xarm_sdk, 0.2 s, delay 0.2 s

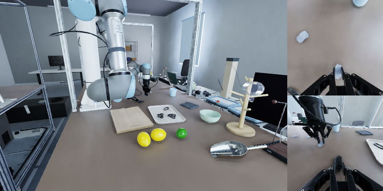R 385 -68 17, 81 15 -57, 18 -98 0, 29. L 499 50 36, 0 1 -100, 20 -98 -1, 25. Camera 49 -1247 464, 29 91 -31, 95 -31 0
right.set_servo_cartesian([384.8, -68.3, 17.0, -179.7, -55.5, 10.3])
right.set_gripper_position(276)
left.set_servo_cartesian([499.4, 49.7, 35.8, -179.6, -0.2, 11.8])
left.set_gripper_position(238)

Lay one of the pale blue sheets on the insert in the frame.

right.set_servo_cartesian([382.9, -68.7, 15.1, -180.2, -55.2, 10.7])
right.set_gripper_position(0)
left.set_servo_cartesian([431.1, -31.0, 44.1, -180.3, 0.0, 9.8])
left.set_gripper_position(0)
